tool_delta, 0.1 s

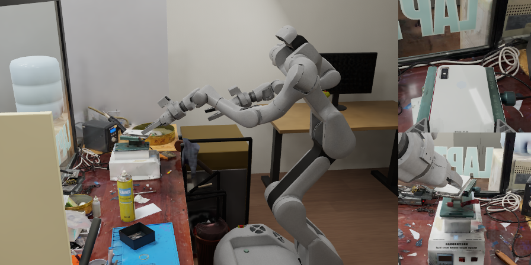R 49 630 2001, -93 37 -9, -11 -2 99, 119. L -276 688 1921, -80 57 17, 20 0 98, 60. Camera 949, 0 34 94, 100 0 0

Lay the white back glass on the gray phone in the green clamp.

R500500500500500500499 L500500503501500499496
